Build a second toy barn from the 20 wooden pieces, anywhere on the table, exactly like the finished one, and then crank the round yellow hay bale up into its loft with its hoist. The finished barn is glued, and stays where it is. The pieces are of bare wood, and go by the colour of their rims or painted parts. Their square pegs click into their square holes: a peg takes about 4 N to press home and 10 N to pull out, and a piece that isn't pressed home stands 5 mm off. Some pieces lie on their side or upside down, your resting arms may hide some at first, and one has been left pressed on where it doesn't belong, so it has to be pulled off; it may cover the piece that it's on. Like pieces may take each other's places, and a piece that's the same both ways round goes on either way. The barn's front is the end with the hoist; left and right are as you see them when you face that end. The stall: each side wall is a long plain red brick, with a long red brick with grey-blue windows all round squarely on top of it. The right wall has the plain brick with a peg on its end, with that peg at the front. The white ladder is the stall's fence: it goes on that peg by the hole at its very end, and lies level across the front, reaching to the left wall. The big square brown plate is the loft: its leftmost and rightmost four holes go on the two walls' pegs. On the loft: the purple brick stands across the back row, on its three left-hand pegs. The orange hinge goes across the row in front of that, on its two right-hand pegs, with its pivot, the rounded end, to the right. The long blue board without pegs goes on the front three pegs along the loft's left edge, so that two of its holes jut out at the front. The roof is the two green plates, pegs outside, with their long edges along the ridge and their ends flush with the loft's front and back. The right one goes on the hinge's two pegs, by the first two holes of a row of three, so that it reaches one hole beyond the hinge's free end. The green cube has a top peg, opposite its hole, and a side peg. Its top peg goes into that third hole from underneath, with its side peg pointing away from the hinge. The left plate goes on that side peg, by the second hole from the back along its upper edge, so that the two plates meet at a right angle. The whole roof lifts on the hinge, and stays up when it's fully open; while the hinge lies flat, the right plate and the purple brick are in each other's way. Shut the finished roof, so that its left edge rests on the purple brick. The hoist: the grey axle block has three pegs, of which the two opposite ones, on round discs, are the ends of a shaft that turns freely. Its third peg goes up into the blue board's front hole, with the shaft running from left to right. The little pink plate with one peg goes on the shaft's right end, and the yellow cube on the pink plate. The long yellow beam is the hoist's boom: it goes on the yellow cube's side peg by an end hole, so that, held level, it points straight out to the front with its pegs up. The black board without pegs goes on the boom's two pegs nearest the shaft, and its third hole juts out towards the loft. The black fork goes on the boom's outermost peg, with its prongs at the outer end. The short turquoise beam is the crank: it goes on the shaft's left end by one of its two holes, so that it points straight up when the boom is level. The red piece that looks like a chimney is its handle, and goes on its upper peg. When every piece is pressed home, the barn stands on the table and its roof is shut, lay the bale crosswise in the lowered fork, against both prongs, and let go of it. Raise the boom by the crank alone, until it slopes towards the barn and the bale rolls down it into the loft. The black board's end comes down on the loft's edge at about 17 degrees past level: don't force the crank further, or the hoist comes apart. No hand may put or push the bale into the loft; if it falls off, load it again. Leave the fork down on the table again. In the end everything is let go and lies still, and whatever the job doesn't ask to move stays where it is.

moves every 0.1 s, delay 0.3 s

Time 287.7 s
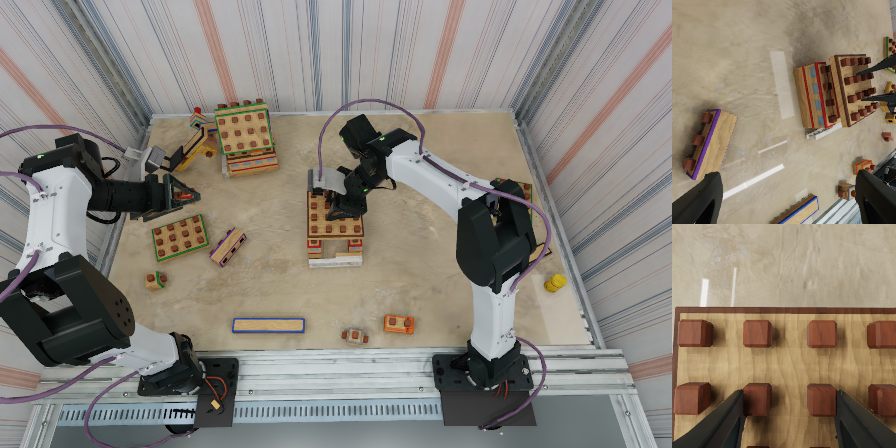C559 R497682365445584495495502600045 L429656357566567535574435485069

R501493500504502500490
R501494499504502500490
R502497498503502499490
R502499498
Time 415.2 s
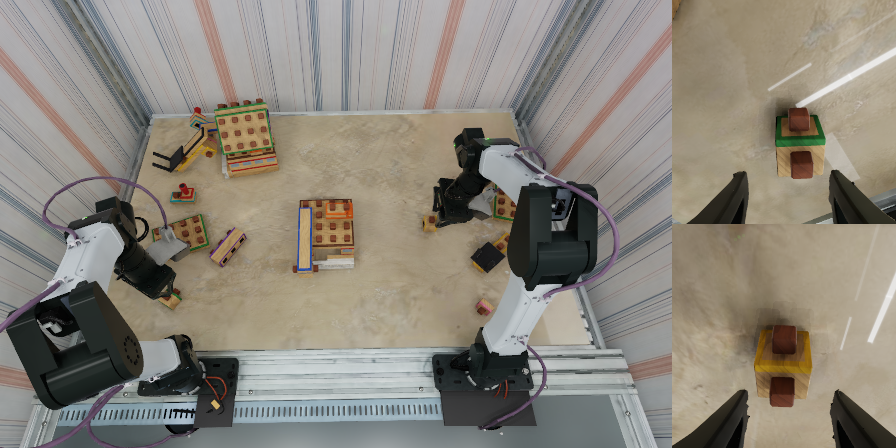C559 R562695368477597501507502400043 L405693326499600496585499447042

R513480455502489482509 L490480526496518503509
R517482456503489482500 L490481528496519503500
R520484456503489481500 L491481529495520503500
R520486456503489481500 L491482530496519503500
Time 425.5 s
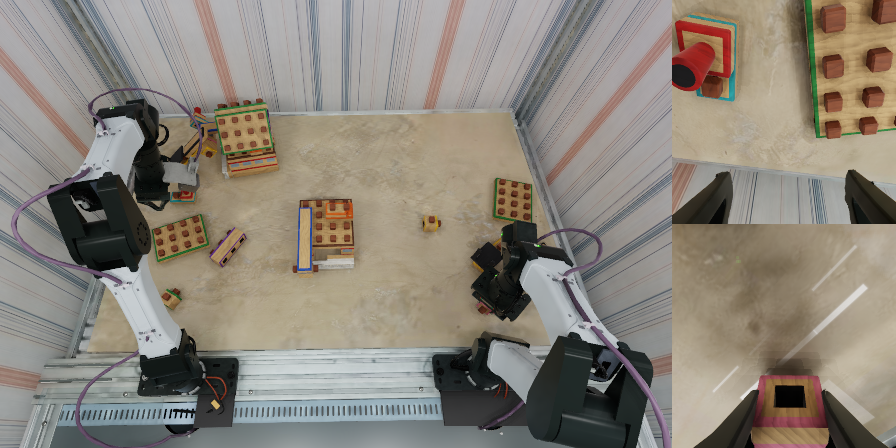C559 R585702317501600500569499428030 L395685377479598496522500402059

R481490520498493500490
R475490525498491500490
R471490528499491500490
R474492525499493500490
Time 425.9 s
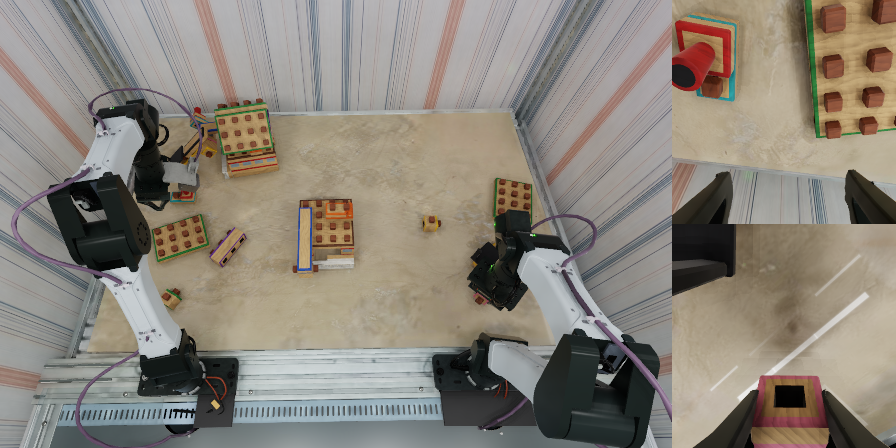C559 R581699322502600501575500434031 L395685377479598496522500402059

R472495524501493500490
R471497524501493501490
R469498525502492501490
R476498524503495501490
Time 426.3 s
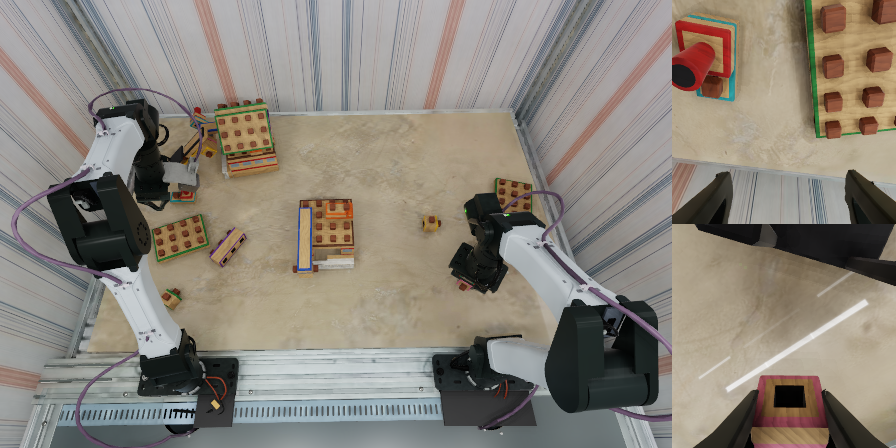C559 R572697329502600500583498444031 L395685377479598496522500402059

R484505518503497501490
R491511514503499501490
R493514511
R495514508
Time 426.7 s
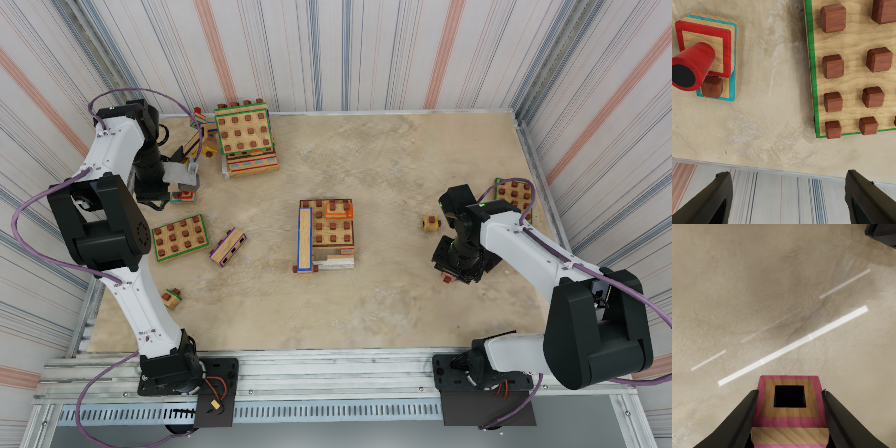C559 R565697333502600500587498451030 L395685377479598496522500402059

R496515503
R498514501499500500490
R498514499
R498514498498500500490
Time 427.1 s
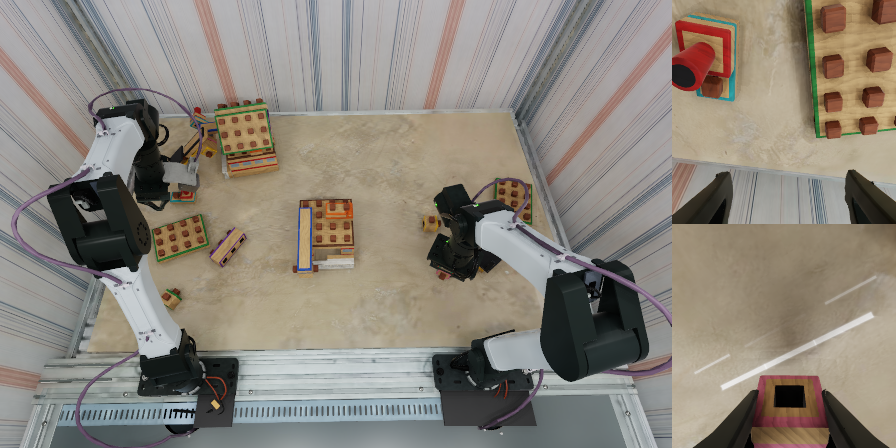C559 R564700335501600502588500452030 L395685377479598496522500402059

R499514497
R499512498497500500490
R498509499
R498507500
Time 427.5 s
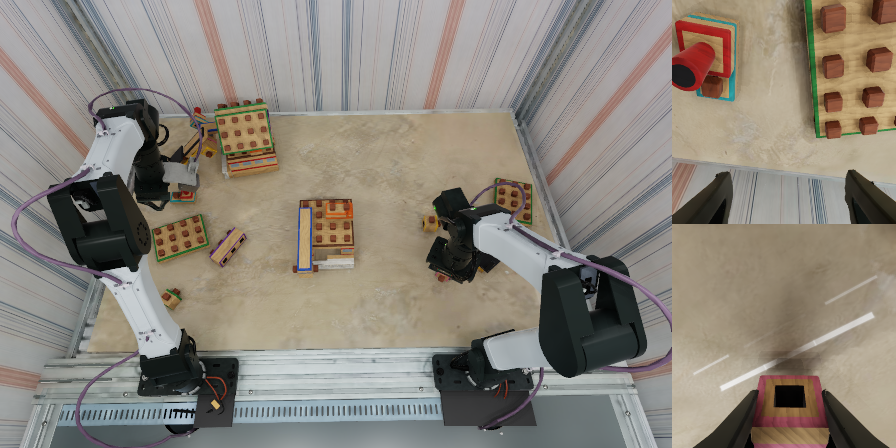C559 R564703335501600502588499452030 L395685377479598496522500402059

R498505501
R498505500
R498505500
R498504500
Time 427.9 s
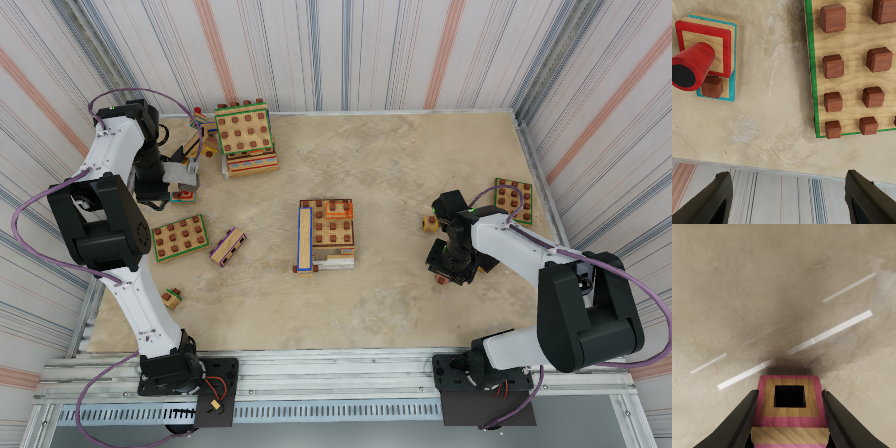C559 R564704334502600500588499452030 L395685377479598496522500402059

R498502500
R498501499
hold
hold
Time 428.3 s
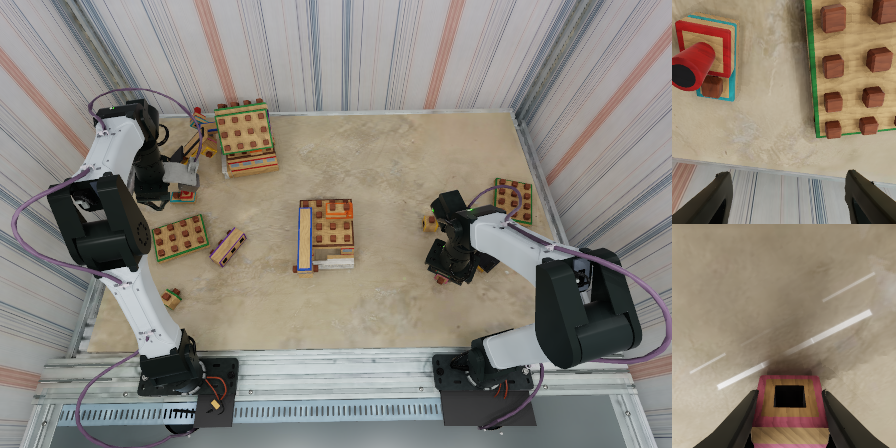C559 R564705335502600500588498452030 L395685377479598496522500402059

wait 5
R499501499500499500514
R499501499500500500513
R500500500500500500512
R501500500
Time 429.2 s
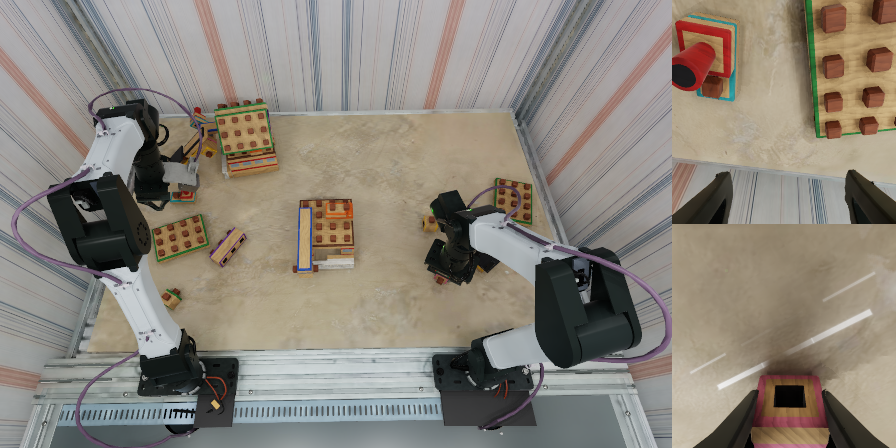C559 R563705335502600500588498452031 L395685377479598496522500402059

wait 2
R503488498499501499500 L500497508499504501500
R504478495498501499500 L501493516498508501500
R505472497500502497500 L502500529499512502500
R505468501502502497500 L504511532496515503500
R505472502503502496500 L504519520493513503500
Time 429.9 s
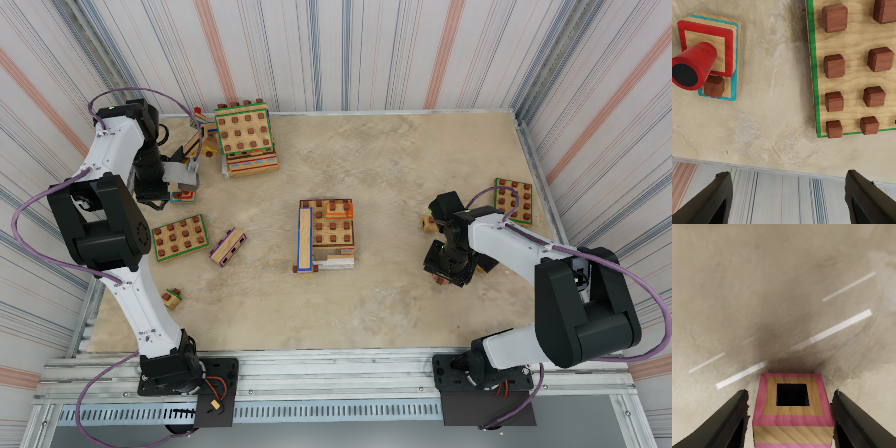C559 R563705334502600498588497452042 L395683380478598499521503402059

R506476500508502491500 L503524514493510503500
R507480498512503487500 L501523510494508503500
R507482498512502486500 L499518509496506503500
R509485495515503485500 L500518510497506502500
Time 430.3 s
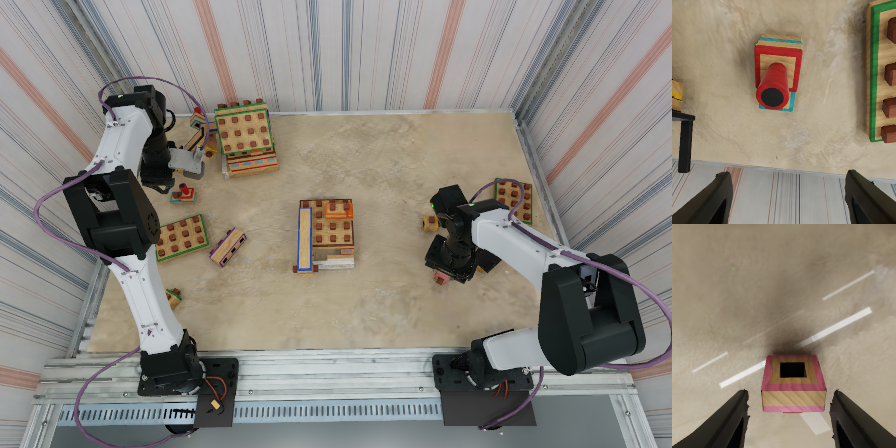C559 R563700335503600500587498451042 L397685389477597502510505401059

R511489494517504484500 L500518509498505502500
R510490495515503486500 L500515509498504502500
R509486502520504488500 L499512507498503502500
R507486506523504489500 L499510505498503502500
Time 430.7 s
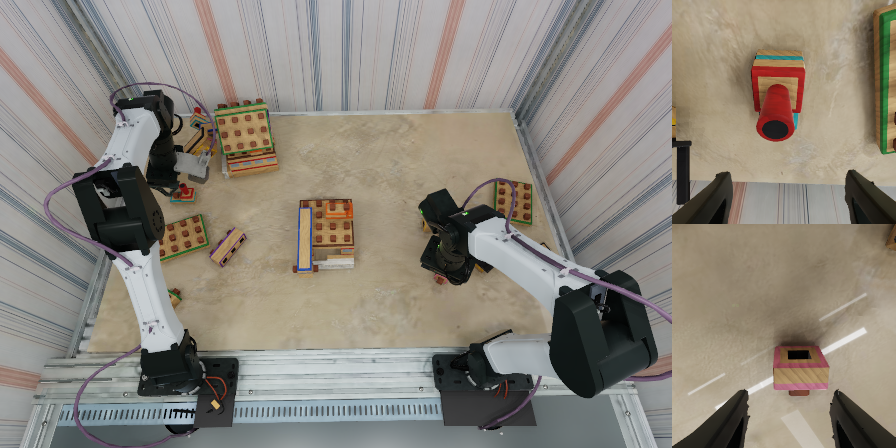C559 R561697333513598512587494451042 L397690391476597500505501400059

R506487505521503491500 L498507504498503502500
R505486507519502494517 L498506504499502502500
R504487507517502495517 L498506503499502502500
R502488505517500496509 L499505502
